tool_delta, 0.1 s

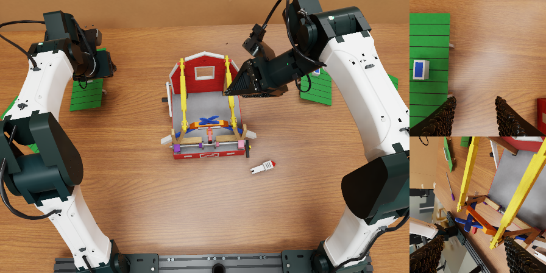R 72 532 300, -74 67 -9, 61 72 32, 60. L -288 674 457, 12 88 47, 98 -17 6, 41. Camera 789, 0 94 35, 100 0 0

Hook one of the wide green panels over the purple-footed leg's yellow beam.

R500500500500500500501 L510477508496504504501
